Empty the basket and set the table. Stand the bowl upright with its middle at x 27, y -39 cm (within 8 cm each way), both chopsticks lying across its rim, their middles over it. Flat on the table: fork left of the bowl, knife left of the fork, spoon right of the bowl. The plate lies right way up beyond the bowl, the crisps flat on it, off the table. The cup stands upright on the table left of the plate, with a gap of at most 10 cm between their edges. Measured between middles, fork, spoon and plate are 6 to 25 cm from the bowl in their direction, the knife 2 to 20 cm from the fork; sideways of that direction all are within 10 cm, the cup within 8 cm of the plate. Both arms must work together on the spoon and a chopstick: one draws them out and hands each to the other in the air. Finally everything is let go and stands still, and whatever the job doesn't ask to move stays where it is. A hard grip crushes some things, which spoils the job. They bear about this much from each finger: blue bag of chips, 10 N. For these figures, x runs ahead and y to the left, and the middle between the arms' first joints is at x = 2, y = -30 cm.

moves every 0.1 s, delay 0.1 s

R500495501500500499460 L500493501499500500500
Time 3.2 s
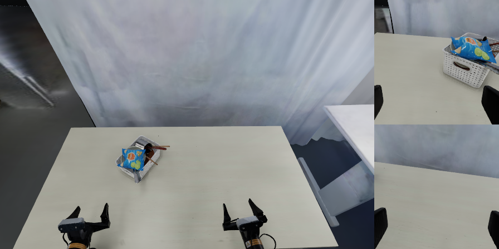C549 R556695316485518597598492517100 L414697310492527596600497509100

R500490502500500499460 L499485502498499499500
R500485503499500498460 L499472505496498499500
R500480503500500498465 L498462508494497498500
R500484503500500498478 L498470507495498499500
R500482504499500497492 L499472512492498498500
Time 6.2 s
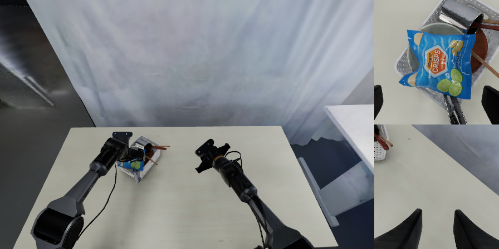C549 R525678364475563573575465556030 L438692364489590542599509507100

R470520521496491492500 L514514507496501502500
R477515515497494494500 L511511505497501501500
R476516513497494494500 L508508504497500501500
R474518514497493494500 L507506504
R470522516496492493500 L508506504498500501500
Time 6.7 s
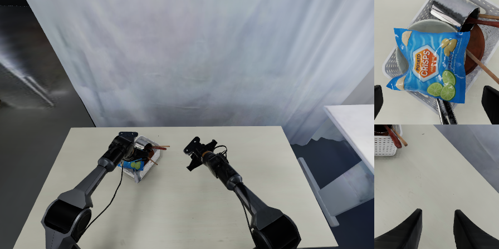C549 R514686370473569567567463565030 L442696367488592538599510505100

R470525513496492493500 L507505502
R473523511497492493500 L504503501
R477519508498493494500 L503501500
R485512506499495496500 L502500501
R487509505499496497500 L502500501
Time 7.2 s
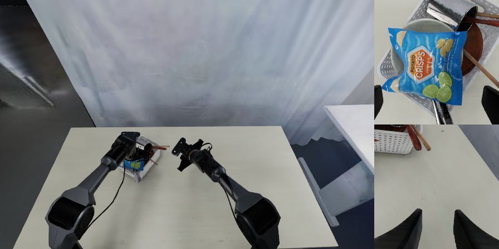C549 R503696373472575561557462573030 L443698367488592537599511505100

R489508505500497497500 L502501501
R489508505500497497500 L502501500
R490507504500497497500
R491505504500498498500
R494503503
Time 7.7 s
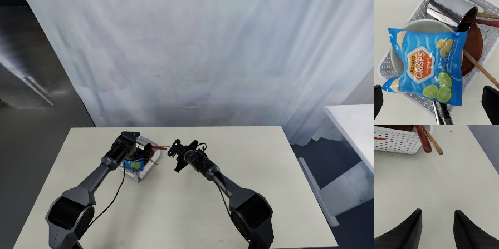C549 R499700374472576559553461575030 L443698367488592537599511505100

R495503503500498498500 L502501500
R494504503
R493504504499498498500
R494503503
R497501502
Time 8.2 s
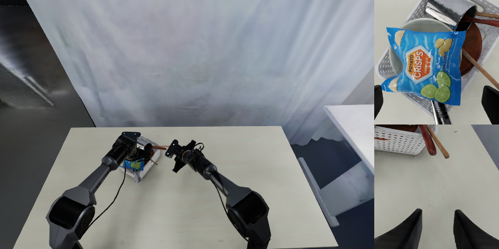C549 R497702375473577557551461577030 L444698367488592536599511505100

R498500501
R498500501
R498500501
R498500501
R498500501
R498500501
R498499501
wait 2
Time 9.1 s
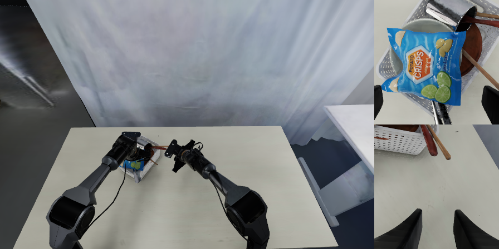C549 R496702375473577557550461577030 L443698367488592537599511505100

hold
hold
L498509504
L496518507
L494529512
L493538515
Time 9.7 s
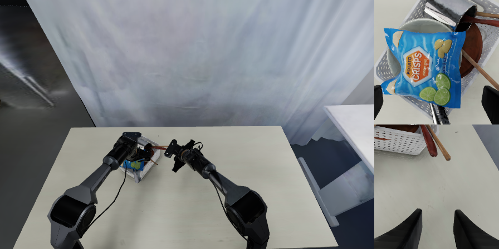C549 R496702375473577557550461577030 L444701369488592536599511504100

L492529511
L493525510
L493522510
L494522510
L494521509
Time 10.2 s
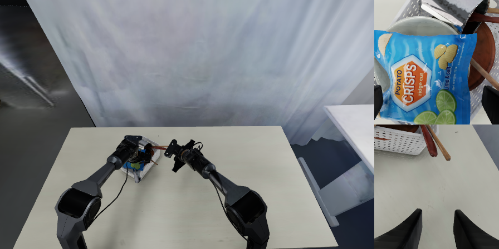C549 R496702375473577557550461577030 L442712373488592536599511504100

L495514506
L495508503
L496504501
L496503500
L497503500
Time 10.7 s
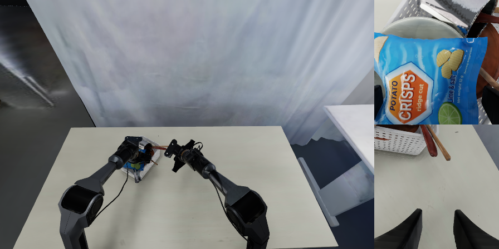C549 R496702375473577557550461577030 L441716374488592537599511504100

L496503500
L496503500
L496503500
L496503500
L496503500500499500495
L497502500500499500495
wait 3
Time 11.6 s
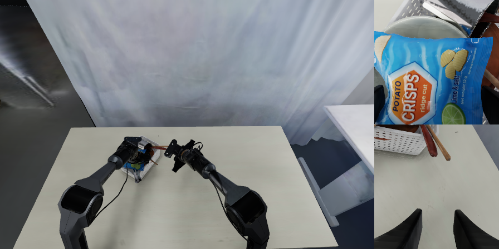C549 R496702375473577557550461577030 L440716374488592536599511505096

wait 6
L500500500500500500495
L500500500500500500495
hold
hold
hold
L501500500500500500495
L500500500500500500508
hold
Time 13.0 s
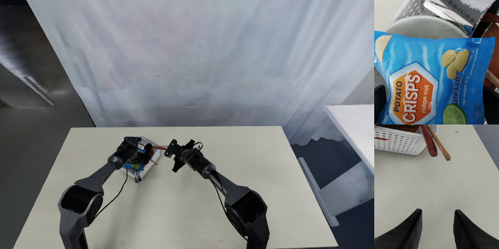C549 R496702375473577557550461577030 L440716374488592536599511505093

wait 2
L501492500
L501484500
L500473500
L501463501
L502463501
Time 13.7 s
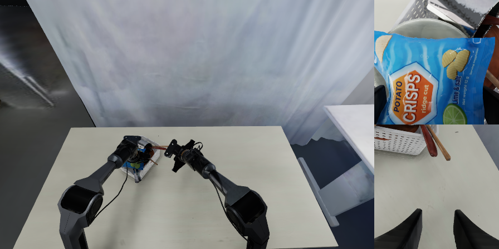C549 R496702375473577557550461577030 L440713375486592536599512506093

L502468500
L501479499
L501486498
L501490499
L502491499
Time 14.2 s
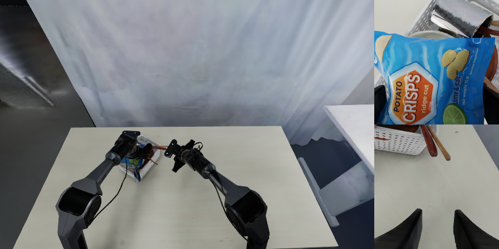C549 R496702375473577557550461577030 L440706375486592536599513506093

L502491500
L502491500
L502491500
L502491500
L502491500
L501492500
L501494500
L500497500
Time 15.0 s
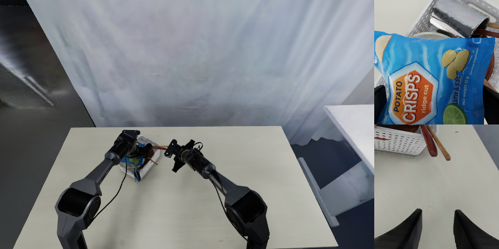C549 R496702375473577557550461577030 L440704375487592536599512505093

hold
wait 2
L495499493500505500500
L490499486500510500500
L483500475500516501500
L479502470501521501500
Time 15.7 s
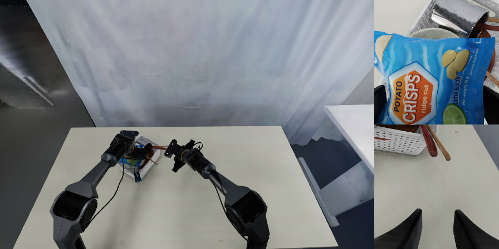C549 R496702375473577557550461577030 L438703372489592537599512499093

L485503478501516500500
L485502478501517500500
L483502474501519500500
L487502480500516501500
L485506478500517501500
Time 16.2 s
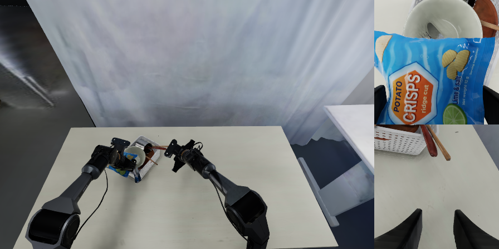C549 R496702375473577557550461577030 L430702360499592538596512474093

L482510474501517500500
L485511477501515500500
R496502502502498496492 L487519481501512500500
R491503504504496492492 L488528483500510500500
R491503504504496491500 L489529485500508500500
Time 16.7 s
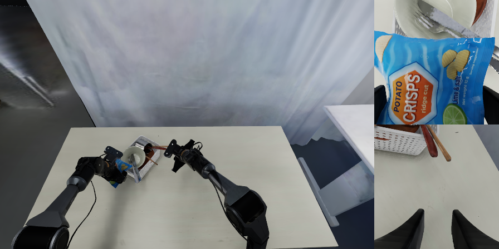C549 R495702376474577558548459577025 L424706350507592538589512455093

R490504505505495489500 L492534488500505500500
R488504505505495487500 L494537491
R489504507505495487500 L494537493
R487505507506494485500 L495539495
R485505508508493483500 L496540496
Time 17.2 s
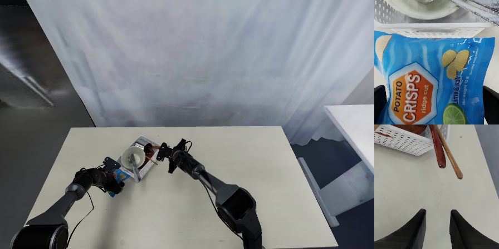C549 R489704377481577561533447578023 L421719345509592538586512450093

R482506509509492481500 L498538497
R482506510509492480500 L499536498
R482505510509492480500 L499530498
R483505510509492479500 L499527498
R486503509508493482500 L499519497499500501514
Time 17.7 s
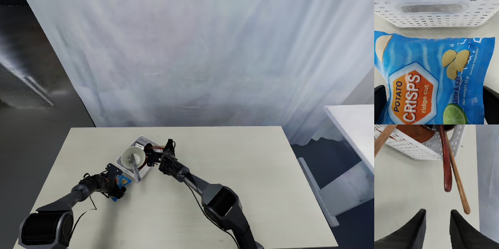C549 R480707380491573568508432573023 L421731344510592538586512450093

R489502507507494485500 L499512497499500501507
R496500505504496490500 L499501494
R500498503503498495500 L499493492
R502497502502500497500 L499482489
R502497502 L498477487
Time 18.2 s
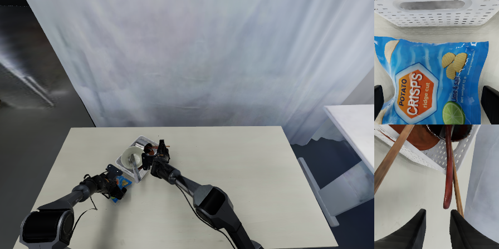C549 R476709382497569573492427568023 L420731344510592539586512450099

R502498501 L498477489
R502498501 L497480491
R502498501 L497484492
R502498501 L498487493
R502498501 L498490494
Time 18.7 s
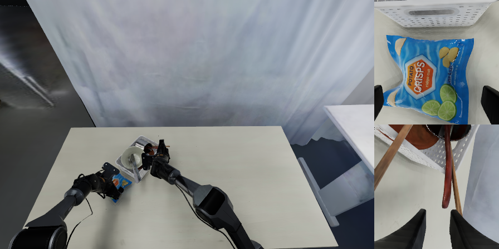C549 R476709382497568573491427568023 L420721341510592538585512449099

R502498501 L498492496
R502499501 L498496497
L498496497
L499495497
L498493497
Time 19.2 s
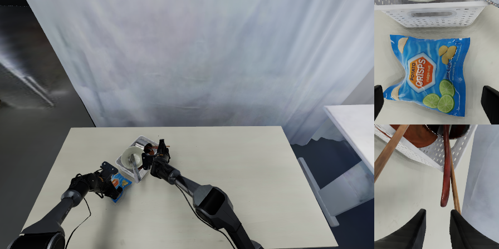C549 R477708382498568573491427567023 L420718340510592538585512449099

L498495497
L498498497
L499501498
L499501499
L499501499
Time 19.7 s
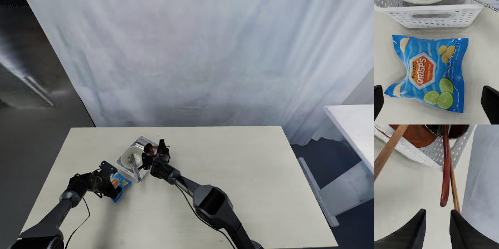C549 R477708382498568574491427567023 L420716339510592538585512449099

L499502499
L499502499
L499502499
L499502499
L499502499
L499502499
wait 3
R501503505
R501507510
R502511517500499501500
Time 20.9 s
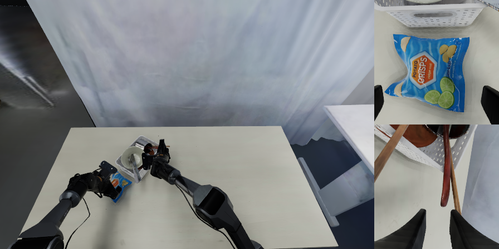C549 R477709383498568573491427568023 L419716339509592538585512450099

R502512521
R501510521
R499509518
R498507515
R497506512
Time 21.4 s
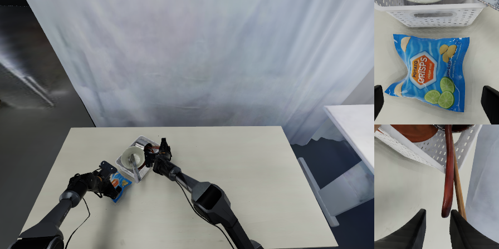C549 R478715389498568573491427568023 L419716339509592538586512450099

R498503509500499501477 L505494500
R498501506500499501477 L509486501
R502500500500499500492 L516474502
R507500496499499500494 L522464504
R509499495499499500494 L521465504
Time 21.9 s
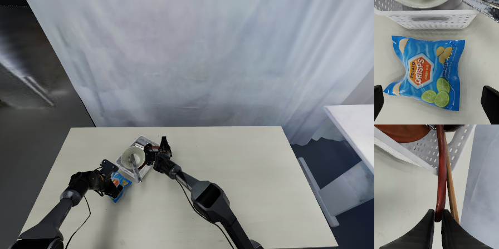C549 R478714391497567574492426567006 L422712339509593536586511450099

R514495493499499499495 L525467502499495497500
R518492491 L529468501496491495500
R515494493 L523476500497492496500
R517492493 L523482498495489496500
R520489492 L524486497492486495500
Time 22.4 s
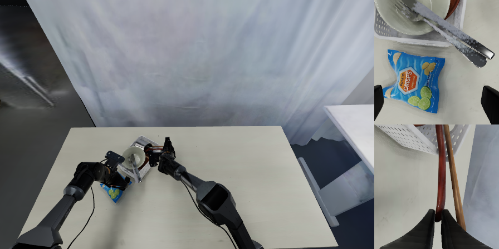C549 R483712388497568574491427567006 L431700341510593535590506458099

R524483491 L527488497490482493460
R527478491 L528489496489480492460
R527472491 L528492496490480491460
R525466490 L528493496491480491471
R523464489 L529494495492480489484
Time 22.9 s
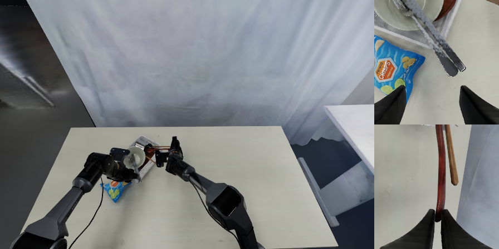C549 R493704384498568573490427567006 L441696341510596525598494482047

R524464488 L529495495493480488495
R524465483499502500495 L528495496494480488500
R523466479499504500495 L527495496495482488500
R517474482499504500495 L521496497496486491500
R515479476499506500495 L520496498496488491500
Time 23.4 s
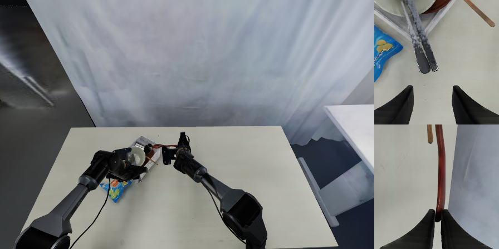C549 R502689379499567574492426567006 L450695340517596521597481511037

R514482469500508500495 L520496498496488491500
R514484465500509501495 L521496498496488491500
R515490463502509501495 L521496498495487491500
R517497463504509501495 L521495499495487490500
R520501464505510501495 L521495499495488490500
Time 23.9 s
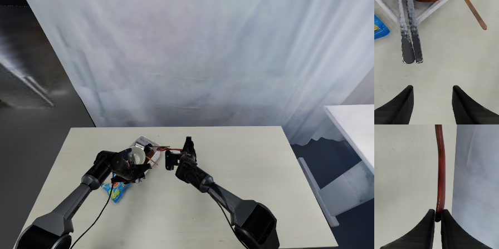C549 R508683366507567574499426567006 L455695340522596518591473531037

R520508466507508502495 L522495499495487490500
R519514468508507502495 L523495499494487490500
R517516473508505503495 L521495500495488491500
R515519476508504504495 L522495500495488491500
R515522477509502505495 L522495500494487491500
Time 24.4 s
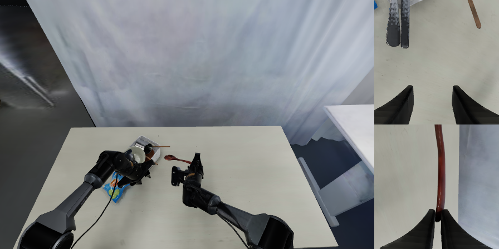C549 R517689352514561578506421560006 L461694339529594515580467550037

R512522479508501505495 L522495500494488491500
R510525480508500506495 L523496500493488491500
R510527480509499507495 L524496500493487491500
R509525482508498507495 L523496500494488492500
R508524484507498507495 L527496500492487491500
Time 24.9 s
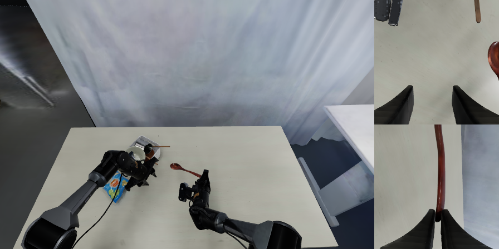C549 R524701343512553584512415552006 L468694339536593512566466567037

R507524485507498507495 L530496500490485490500
R506520487506498506495 L535497500488484490500
R505517490505498505495 L538498500487483490500
R503509496504499502495 L543500501486485491500
R502503499 L547502503486486492500
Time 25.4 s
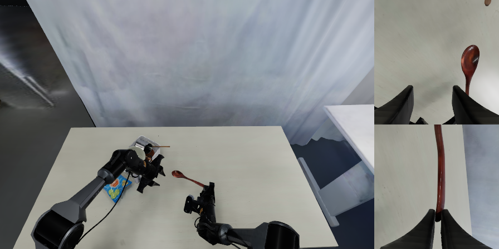C549 R528710337504548588517413547005 L478696340543590506545473585037

L535501502491491494500
R502499501 L535503504494495496500
R503500501 L535505506496498497500
R503500501 L537506507497499498500
R503500501 L528504504498499498500
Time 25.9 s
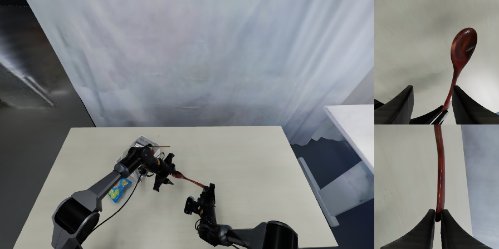C549 R527710337503547588518413546005 L491699343547588500535482592037

R503500501 L524502503
R503500501 L522501503
R502499500 L521501504
L519500503
L516500503
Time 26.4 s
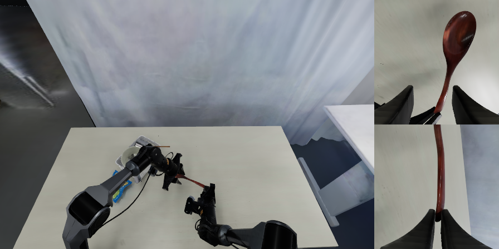C549 R528710337504546589518412545005 L499702345547588498534484593037

L513498502
L512498501501501498500
L512498501
L513499502
L513499501
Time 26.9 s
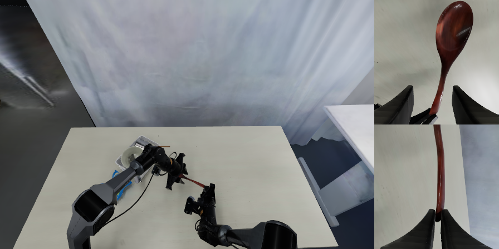C549 R528710337504546589517412544005 L502704346547588498534484593037

L511497501
L508496500
L506496500
L505496500
L506496500
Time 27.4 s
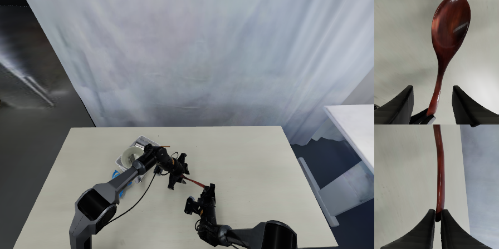C549 R528710337505546589517412545005 L504704346547588498534484593037

L506496500
L505496500
L505496500
L505495499
L506495499
L505496500
L505496500
L505495500
L509502500502504499500
L512509501504507499500
L511508501504506499500
L512508501504506498500
L512507501504506498500
L512507500504506498500
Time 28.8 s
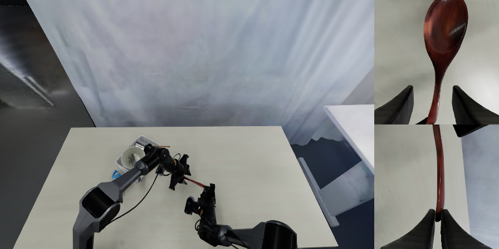C549 R528710337505546589517412545005 L506709347547588497538483591037

L512505500503505498500
L511502499503504497500
L511502499502503497500
L511502499502502497500
L510504498501502498500
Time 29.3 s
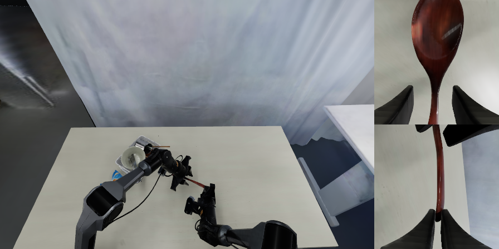C549 R528710337505546589517412545005 L508712348547588498542480589037

L509503497
L507501497501502498463
L507498497501502498463
L506498497501502498479
L505498497501501498492
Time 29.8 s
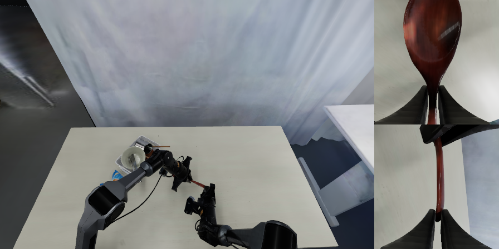C549 R528710337505546589517412545005 L509714348547588498542480588009

L506498497501502498492
L506498497501502498492
L505498497
L505498497
L505498497
L505498497
L505498497
L505498497
L504498497
L503498497
L503498497
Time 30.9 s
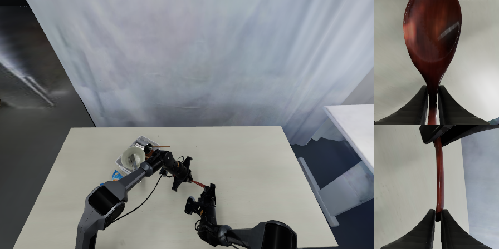C549 R529710337505546589517412544005 L509714348548588498542479588009

L503498497
L503498497
L503498497
L503498497
L503498497
L503498497
L503498497
L503498497
L502499498
L502499498
L502499498
L502499498
L502499498
L502499498
L502499498
L502499498
L502499498
L501499498
L501499498
R499501500499500500526 L501499498
R499501500499500500526 L501499498
R500500500500500500517
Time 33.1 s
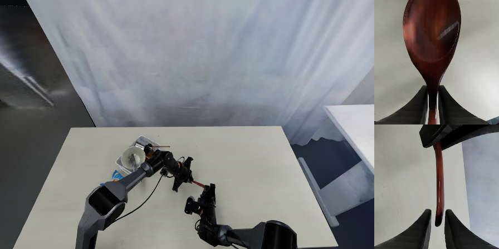C549 R528710337504547588518413545020 L511714346549587498544478587008

R504499501 L493500507500497501492
R505498501 L490500510500496502492
R505499501 L491501509500497502492
R506499501 L492501509500497502492
R513498495 L492501509500497502492
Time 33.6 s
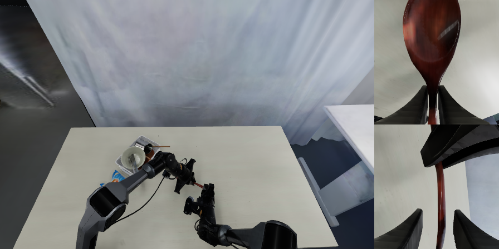C549 R527710337503547588518413546030 L513713344549587496545478587008

R520498490 L492501509501497501492
R532496490499504500500 L492501510
R541494492497506502500 L492501509
R546493501494508504500 L497503503502502500492
R548494508491509506500 L503505498504507498492
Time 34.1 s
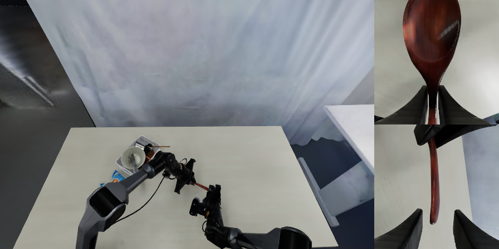C549 R534708335502548588522414547030 L513713345550587497545478587008

R546494511490508507500 L511507491507513496492
R542494511490507507500 L517509487509517494492
R536493511491506508500 L521510484510518493492
R533492511492506508500 L522511483510519492492
R529493510493506507500 L521513484509519493492
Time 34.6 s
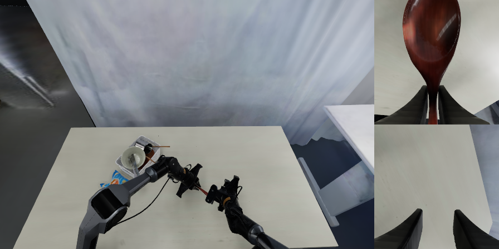C549 R551705341505560580535424555030 L520714338556583494560465572008

R525493508494505507500 L521514484509519493492
R522494507495504506500 L520515484509519493492
R519494507495504506500 L521514484509519493492
R518494507496504506500 L521514484509518493492
R518496507495504505500 L521514484509518493492
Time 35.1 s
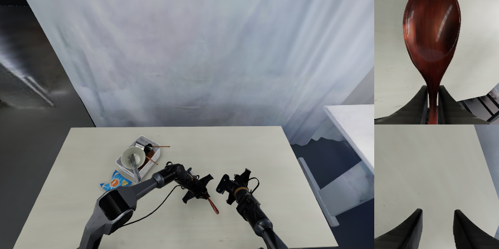C549 R561702345505567574544431558030 L531717329562577486573450547008

R520498507494504506500 L523511486510519492492
R521498507494505507500 L523510486511519492492
R526497508492505508500 L523513486510519492492
R528497508491506509500 L522516485509518492492
R524498507491505508500 L517522490507514494492
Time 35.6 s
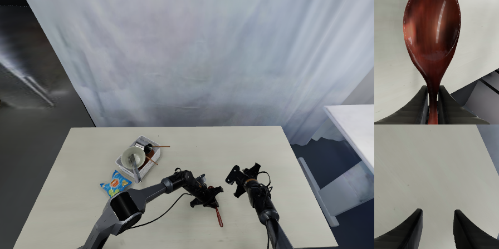C549 R570699350505572569553439559030 L541721320566572478575437518008

R517499505493504508500 L511526494505510496492
R509502502495502506500 L506528500503505498492
R502503499497501504500 L502529505
R499503498498500503500 L500526507
R499503498498501503500 L499523508
